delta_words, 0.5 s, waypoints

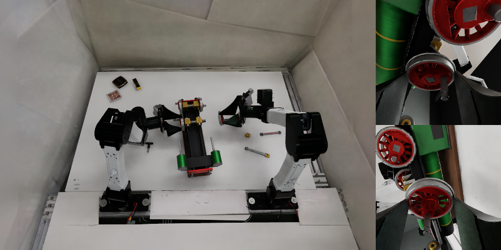R 167 841 541, -87 39 30, 36 92 -15, 66. L -42 830 504, 97 4 23, -6 -92 38, 66. Camera 953, 0 86 51, 100 0 0

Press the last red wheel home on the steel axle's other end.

R left 26 up 14 near 1 tipnear 6 ccw 3 tipleft 12 close 15 L tipaway 0 close 15
